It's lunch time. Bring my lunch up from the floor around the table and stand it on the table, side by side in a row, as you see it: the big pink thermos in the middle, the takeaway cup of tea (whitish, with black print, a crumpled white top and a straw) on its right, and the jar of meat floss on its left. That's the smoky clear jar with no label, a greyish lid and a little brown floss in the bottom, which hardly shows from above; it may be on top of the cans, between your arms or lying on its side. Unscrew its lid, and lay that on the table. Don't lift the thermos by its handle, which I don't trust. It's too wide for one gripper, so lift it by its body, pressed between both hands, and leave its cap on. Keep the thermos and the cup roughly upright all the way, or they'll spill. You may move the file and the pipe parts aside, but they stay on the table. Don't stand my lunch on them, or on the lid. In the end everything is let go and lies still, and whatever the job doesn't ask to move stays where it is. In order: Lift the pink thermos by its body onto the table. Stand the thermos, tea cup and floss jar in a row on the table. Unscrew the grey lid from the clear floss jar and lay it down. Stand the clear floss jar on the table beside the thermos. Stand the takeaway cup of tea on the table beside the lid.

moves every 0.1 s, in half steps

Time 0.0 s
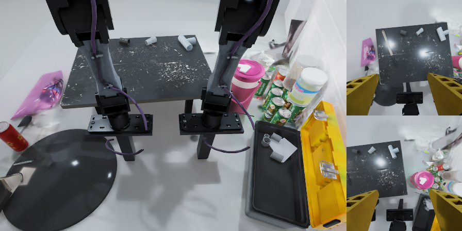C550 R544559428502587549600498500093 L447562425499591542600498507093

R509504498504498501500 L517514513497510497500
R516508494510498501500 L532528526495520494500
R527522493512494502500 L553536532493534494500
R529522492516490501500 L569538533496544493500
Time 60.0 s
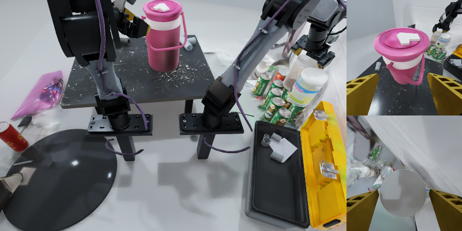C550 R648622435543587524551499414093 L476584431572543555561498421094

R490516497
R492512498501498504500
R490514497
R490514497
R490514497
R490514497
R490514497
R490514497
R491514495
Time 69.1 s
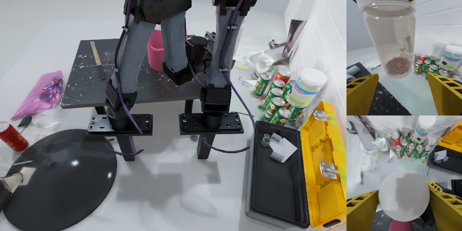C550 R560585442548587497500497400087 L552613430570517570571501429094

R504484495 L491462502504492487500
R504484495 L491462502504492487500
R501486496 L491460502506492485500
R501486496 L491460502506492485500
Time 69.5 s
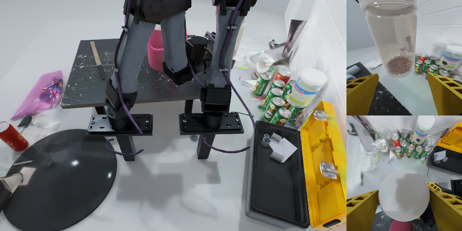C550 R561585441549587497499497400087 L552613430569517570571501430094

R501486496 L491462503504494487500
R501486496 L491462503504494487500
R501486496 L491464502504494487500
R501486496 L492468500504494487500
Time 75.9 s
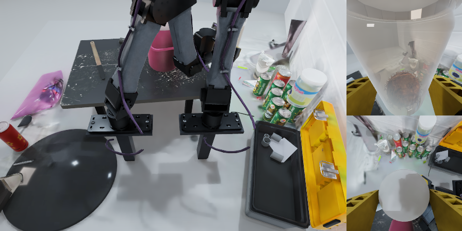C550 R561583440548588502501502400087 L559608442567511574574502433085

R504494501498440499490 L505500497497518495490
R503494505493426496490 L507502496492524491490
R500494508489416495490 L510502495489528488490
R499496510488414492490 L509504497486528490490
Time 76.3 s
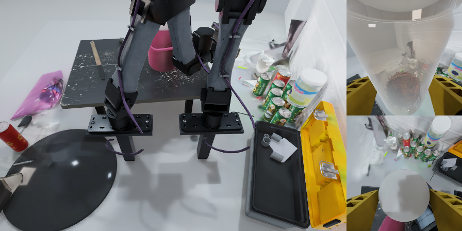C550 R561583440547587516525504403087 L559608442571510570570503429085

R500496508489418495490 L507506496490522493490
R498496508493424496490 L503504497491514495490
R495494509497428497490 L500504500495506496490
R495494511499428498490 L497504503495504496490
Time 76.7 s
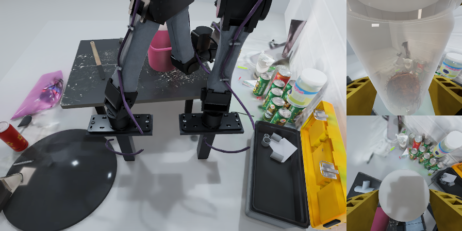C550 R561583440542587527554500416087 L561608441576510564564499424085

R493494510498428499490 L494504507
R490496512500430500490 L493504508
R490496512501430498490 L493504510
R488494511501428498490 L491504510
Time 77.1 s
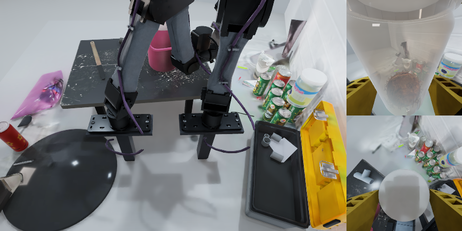C550 R562583439534587535573499431087 L561608440577510563563498423085

R488494513502428499490 L490504512
R488494513504428499490 L490504512
R486492512504428499490 L490504514
R486492512504428499490 L490502514
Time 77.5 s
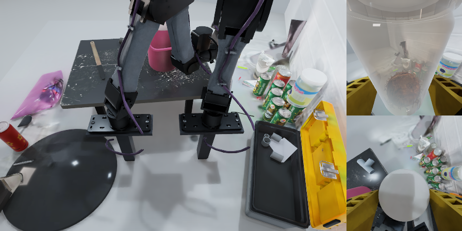C550 R562582439522587544591497458087 L562608440578511562562498422085

R483502516501430504490 L487500515
R483512516495432509490 L487500515
R483510516497438510490 L487500515
R483508516497444510490 L489498516500494500490
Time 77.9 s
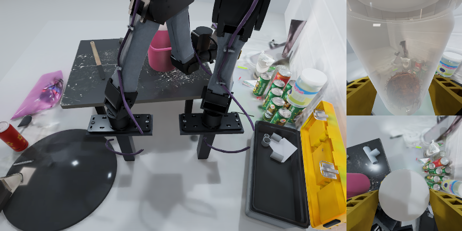C550 R562583439510588546599497484087 L562609440578512561562498422085

R485502514500458508490 L489496516502494499490
R485498514502472507490 L489494516502494499490
R486492512502480509490 L489492516503494497490
R486488512502486509490 L489492516503494497490
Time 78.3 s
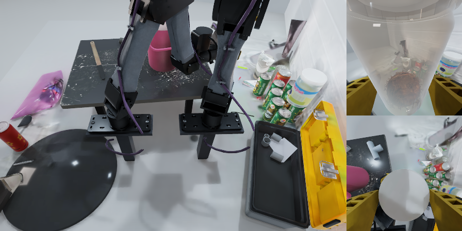C550 R561583439506588546600496495087 L562609440578513561562498422085

R486480512503488511490 L489492516503494497490
R486476512501490511490 L490492514503494497490
R488482513501492511490 L490492514503494497490
R489482516503492511490 L493492510503496497490
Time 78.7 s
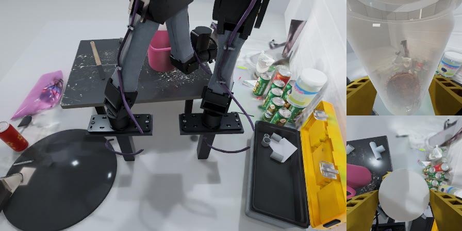C550 R561579439505589546600496496087 L561609441577513562563498422085

R491484516503492511490 L496492507
R490482518503492509490 L496492505
R492480521506492508490 L496492505
R489480522506494508490 L498492506
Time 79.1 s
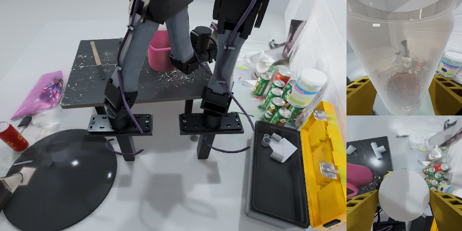C550 R561577438505589546600496497087 L561609441577513562563497423085

R489486522506494508490 L498492506
R489488524507492506490 L496492505
R489490524507494504490 L496492505
R491490522507494504490 L498492506
R491490522507494504490 L498492506
R491490522507494504490 L498492506
R491490522507494504490 L498492506
R491490522507494504490 L498492506
R491490522507494504490 L498492506
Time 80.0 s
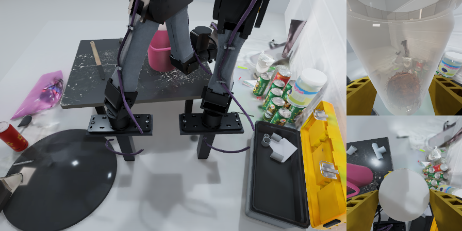C550 R561576438505588546600496497087 L560609441577513563563497423085

R491490522507494504490 L499492504
R494492521507496504490 L499492504
R495496517505496506490 L499492502
R495500515505496506490 L499492502
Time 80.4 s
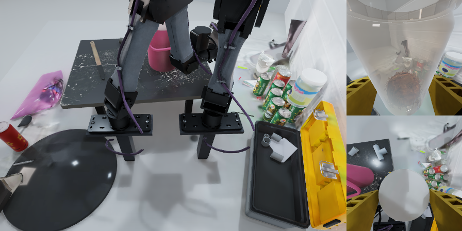C550 R560575439504588547600497498087 L560609441577513563564497423085

R496498513505496504490 L501492502
R497498512505498504490 L502492501
R498498512 L502492501
R498498512 L502492501
R498498512 L502492501
R498498512 L502492501
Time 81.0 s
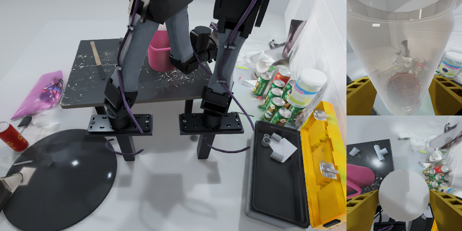C550 R560575440503588548600498498087 L560610441577513563564497423085

R498498512 L502492501
R499498510 L502492501
R500500508 L502492501
R501500504 L502494501
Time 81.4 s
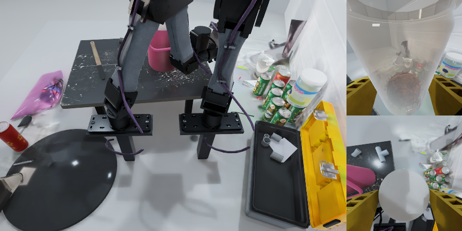C550 R559575441502587549600498499087 L560609442577511563564497423085

L502496501
hold
hold
hold
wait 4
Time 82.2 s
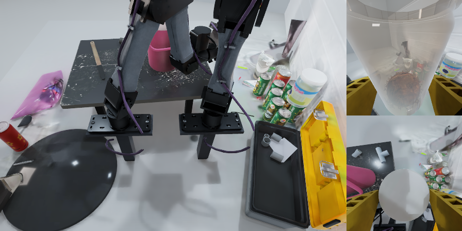C550 R559574441502587550600499499087 L560609442577511563564497423085

R521514494493498504490 L502496499
R541524489487496509490 L502496499
R567520485489492509490 L502496499
R576508477492488506490 L502496499
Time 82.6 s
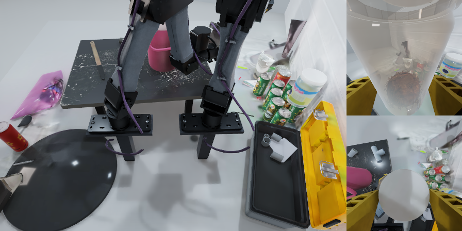C550 R568578442500588547600502498087 L560609442577511563564498423085

R551496476496486505490 L502496499
R547490474499482504490 L502496499
R549492475498480506490 L502496499
R554496474496480505490 L502496501
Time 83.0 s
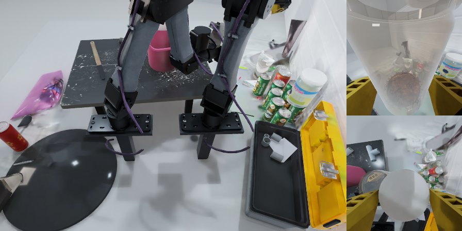C550 R581576440498587549600501501087 L560609442576511564564498423085

R549504469496478507490 L502496501
R533508466496472507490 L502496501
R512510466496470507490 L496466507502498499490
R497510468496470507490 L492438514504498495490
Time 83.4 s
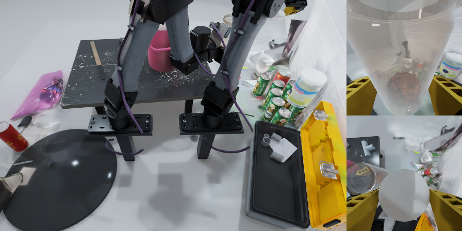C550 R590577437494587549599501510087 L560609442576511564564498423085

R483510472496472507490 L489422516504498493490
R479514471495472509490 L485394523504496493490
R478520468495474511490 L482380526502496494490
R478522468494476513490 L484394520
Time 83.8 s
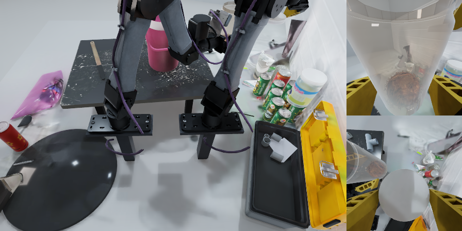C550 R591578435489587548598500521087 L558596445575507566566498425085

R476524468494478515490 L483402516498498499490
R472528467493478517490 L482416511495496503490
R470530466493478517490 L483418509494496507490
R469530464491478516490 L480406504496498505490
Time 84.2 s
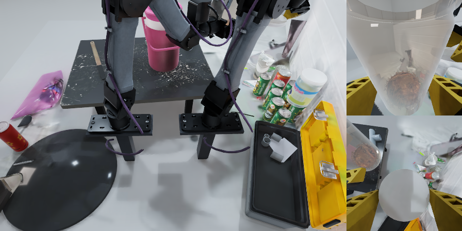C550 R591580433485587548595500530087 L556583447573507568568498427085

R469530464491478516490 L476396503498498506490
R469530464491478516490 L473396500498498506490
R470526468490484518490 L480428498498500506490
R468526467490484518490 L468436495498500508490
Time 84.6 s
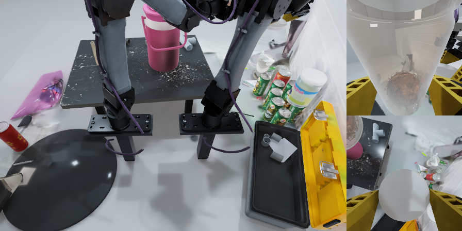C550 R591582431482587546592499538087 L554569448572506569569498428085

R468524467492482519490 L458440494497500510490
R469526466492480519490 L445424494497500510490
R468524467492484519490 L459422492
R451522475494486513490 L452422488503504503490
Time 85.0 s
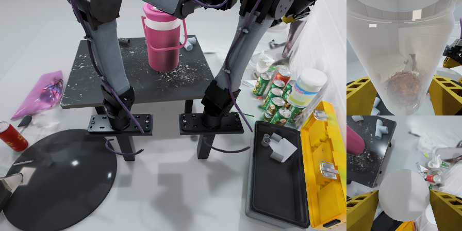C550 R591584429478587545590500544087 L547561450569509571572498430085

R434518482498486508490 L441438487503506505490
R424510488502486501490 L426444488500506506490
R440490492507488496490 L443452487501506504490
R438496490507490496490 L443466481500508506490
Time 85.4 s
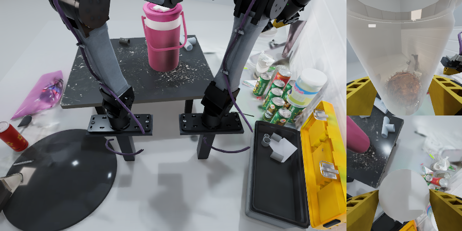C550 R584587429476587544587499549087 L536555451568509573573498432085

R434520482502490499490 L438482477498510508490
R421542477499488504490 L422492481495508509490
R417546477497488503490 L410492481496506507490
R422544475500490500490 L414500474496508507490
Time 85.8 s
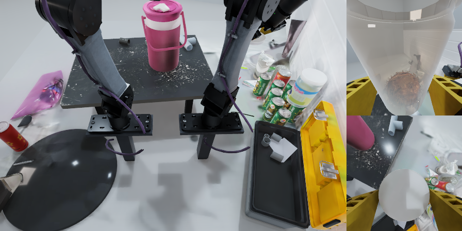C550 R575593427473587542584500554087 L525551453566510574575498433085

R422544475498490499490 L419506472496510507490
R424546473498490499490 L419510472496510507490
R427550472498492499490 L419512470496510507490
R428554470496492499490 L422512468496510505490
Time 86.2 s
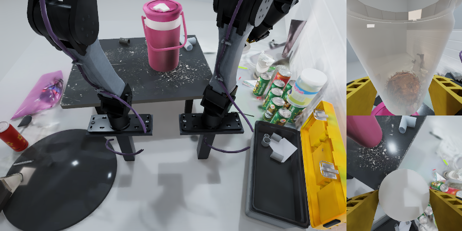C550 R562602424470586541580499560087 L507550453564510576577498436085

R428554468496492499490 L425512465496512505490
R430554469497492497490 L427514466494512505490
R431554467497494497490 L429514466495512503490
R433556465497494497490 L431516465495512503490
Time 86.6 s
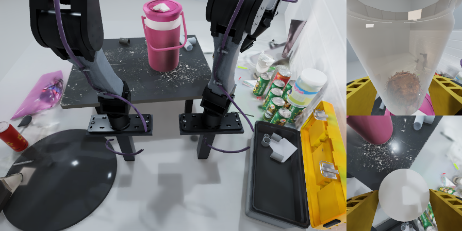C550 R550611420467586538575499566087 L492549453562510578578498438085

R433556465496494499490 L431518465495512503490
R437558465496494499490 L434516464495514503490
R445552467496494499490 L440522470496514501490
R453546469497496497490 L447528474496514501490
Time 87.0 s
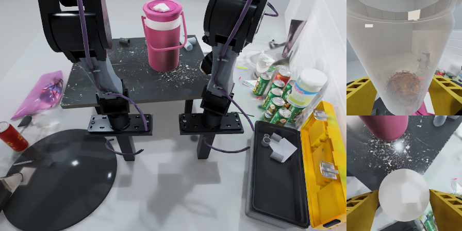C550 R540619416465586536571500571087 L477549453560509579580498440085

R457542470497496497490 L453536482496514501490
R457542468497496497490 L451540490496514501490
R460542467497498497490 L445550490496514501490
R464542466497498497490 L440554484498514499490
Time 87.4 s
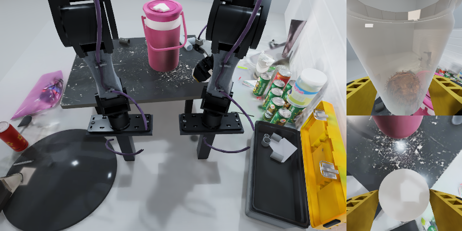C550 R533625413463586534567499574087 L465553453560510579580498440085

R466540467497498497490 L440556478500514500490
R478528475 L467542478500514500490
R490532478492502500490 L482554478499516502490
R498536479490504499490 L488568478499516502490
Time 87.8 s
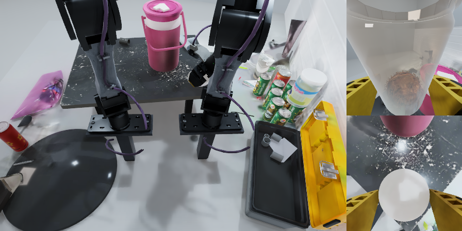C550 R529629412463586534566498575087 L457559452561509579579499439085

R498548472483504501490 L477588479498516499490
R497548468483504501490 L479602479496514499490
R498540472487504500490 L492602479498514499490
R499532477492502500490 L504596478499516502490
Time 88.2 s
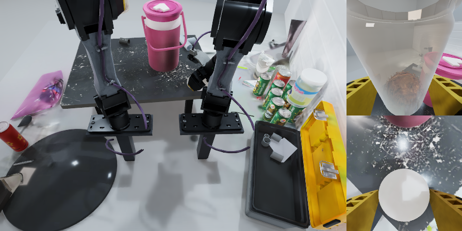C550 R529634411462587532566502575087 L452574452563511577578496437085

R498526479492502498490 L510564480501514502490
R499524477492502500490 L510566480501514502490
R499524477492502500490 L513574477502514501490
R499526477492502500490 L513590477498514499490
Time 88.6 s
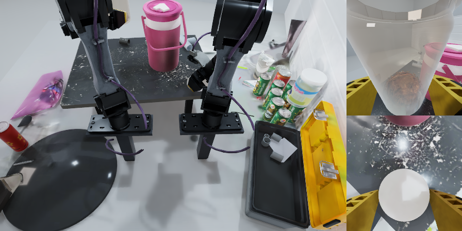C550 R529634411462587532566501575087 L452584451565511575576498435085

R497526476492502500490 L513578477497512497490
R497526476492502500490 L513558477500512500490
R497526476490502499490 L513546477502512501490
R499526477490502499490 L514548475500512500490
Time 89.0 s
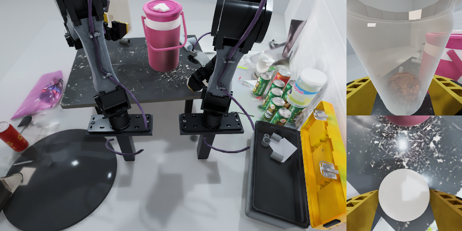C550 R529634411462587532566501575087 L452592451566511574575499434085

R499526477490502499490 L514550475497510497490
R499526477492502500490 L514546475497510497490
R499526477492502498490 L514538475497510497490
R499526477492502498490 L513534477497510497490
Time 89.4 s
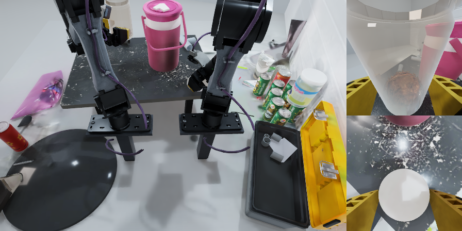C550 R529634411462587532566501575087 L452597451566511574574500433085

R499526477490502499490 L516534475495510494490
R499526477490502499490 L516536475493510494490
R499526475490502499490 L516538475492508493490
R499526477492502498490 L513528477493508494490
